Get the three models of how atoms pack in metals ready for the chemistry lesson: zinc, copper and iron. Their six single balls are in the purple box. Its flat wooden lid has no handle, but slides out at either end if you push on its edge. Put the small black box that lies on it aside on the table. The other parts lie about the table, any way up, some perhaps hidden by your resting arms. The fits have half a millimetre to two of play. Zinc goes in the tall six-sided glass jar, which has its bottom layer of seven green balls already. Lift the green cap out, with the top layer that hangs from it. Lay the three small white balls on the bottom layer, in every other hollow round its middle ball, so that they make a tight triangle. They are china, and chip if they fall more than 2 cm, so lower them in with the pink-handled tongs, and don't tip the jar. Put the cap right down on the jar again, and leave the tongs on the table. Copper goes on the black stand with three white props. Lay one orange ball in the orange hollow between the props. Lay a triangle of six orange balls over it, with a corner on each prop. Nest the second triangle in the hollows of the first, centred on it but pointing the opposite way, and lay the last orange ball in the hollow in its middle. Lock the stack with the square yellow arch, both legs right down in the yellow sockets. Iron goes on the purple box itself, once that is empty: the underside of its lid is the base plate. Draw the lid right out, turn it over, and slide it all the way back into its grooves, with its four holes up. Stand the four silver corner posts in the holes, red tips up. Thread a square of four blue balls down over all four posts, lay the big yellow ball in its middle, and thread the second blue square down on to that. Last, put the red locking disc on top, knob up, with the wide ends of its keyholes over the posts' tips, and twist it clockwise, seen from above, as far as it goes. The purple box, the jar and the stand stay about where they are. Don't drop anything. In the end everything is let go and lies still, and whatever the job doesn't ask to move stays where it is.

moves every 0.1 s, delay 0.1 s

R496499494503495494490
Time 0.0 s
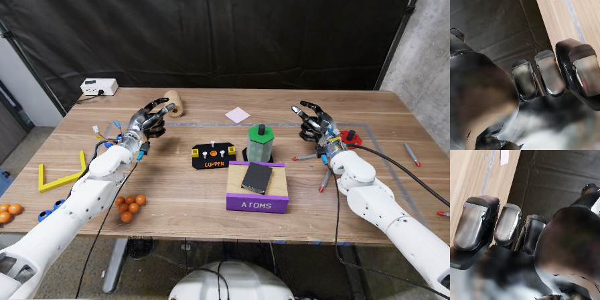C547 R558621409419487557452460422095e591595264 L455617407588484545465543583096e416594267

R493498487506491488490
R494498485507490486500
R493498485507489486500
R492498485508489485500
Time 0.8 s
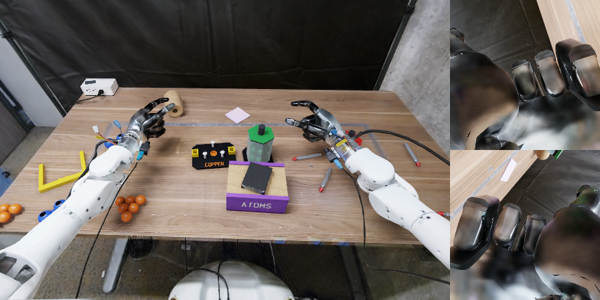C547 R550619396405513529470493405085e600590266 L455617407588484545465543583096e416594267

R493497486508489485500
R493496486508489486500
R493496486507489486500
R493496486507490485500
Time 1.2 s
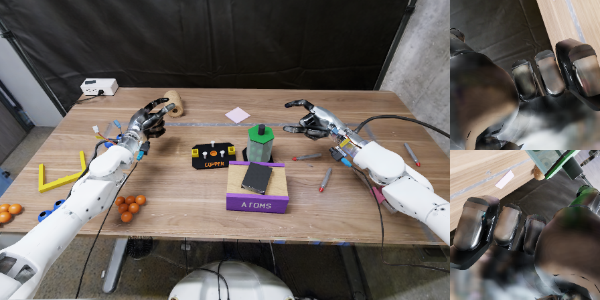C547 R547619390406531517485508401085e604586268 L455617407588484545465543583096e416594267

R492495486508489485500
R490494485508488486500
R491494486508489486500
R491494486508489486500
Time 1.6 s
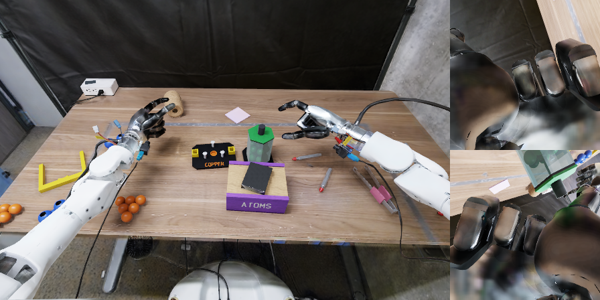C547 R543618384413549507504520402085e609581270 L455617407588484545465543583096e416594267

R490495485508489486500
R490495485508488486500
R490495484508488486500
R491494485508489486500
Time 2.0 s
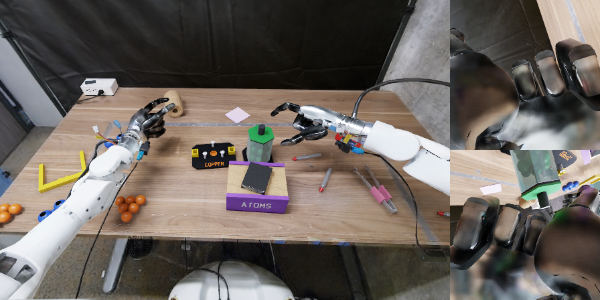C547 R539618378424566499524527407085e612577271 L455617407588484545465543583096e416594267

R490495485508489486500
R490496485508488486500
R490495485508488486500
R489495485508488486500
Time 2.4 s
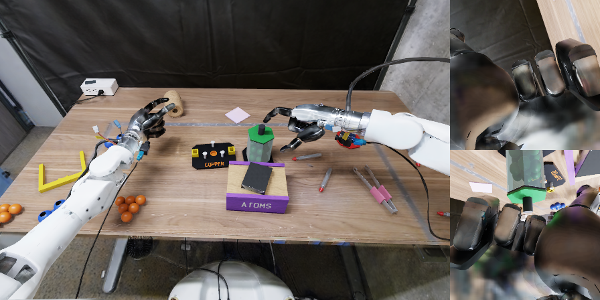C547 R536617371440580496544529415085e615573272 L455617407588484545465543583096e416594267

R489496485508488486500
R489497484508489486500
R489497484508489486500
R489498484508488486500
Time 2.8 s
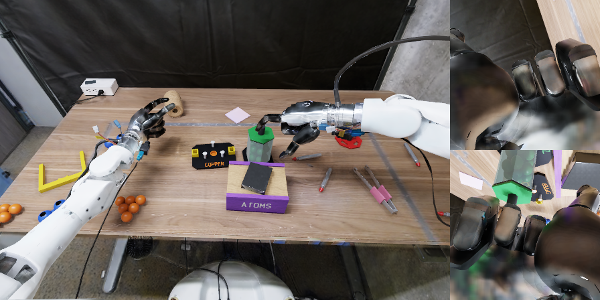C547 R532617365459591497563526427085e617569274 L455617407588484545465543583096e416594267

R489499485508488486500
R489500485508488486500
R488501484508488486500
R489503485508488486500
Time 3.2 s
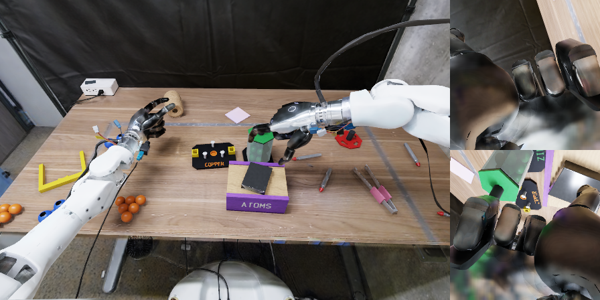C547 R529619359479598502578518440085e617567276 L455617407588484545465543583096e416594267

R489505485508488486500
R489507487508488487500
R490508489507489488500
R492506493504493492500
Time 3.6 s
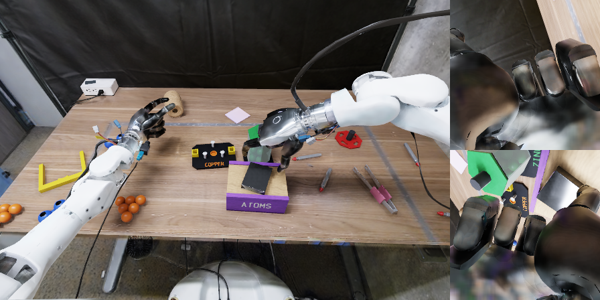C547 R526623355498599511589507455085e616567279 L455617407588484545465543583096e416594267

R494505497503495496500
R497507499502496497500
R498507498501497497500
R499507499501498497500
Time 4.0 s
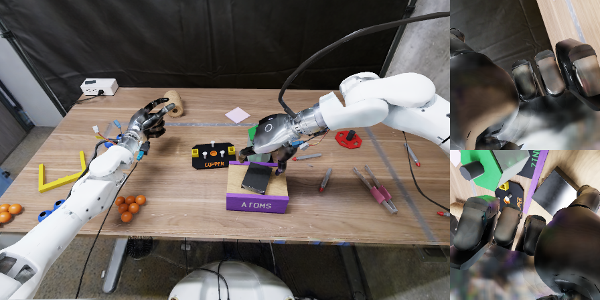C547 R525625354503599514592503460085e614568281 L455617407588484545465543583096e416594267

R499507499502498497500
R498507499502497497500
R497505498501497498500
R498502499
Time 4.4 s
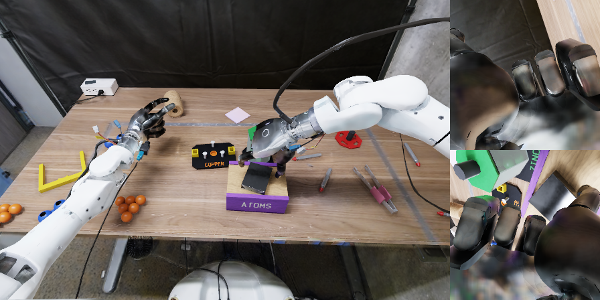C547 R525628353506599516593500463085e613569282 L455617407588484545465543583096e416594267

hold
hold
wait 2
R498506499
R497511498
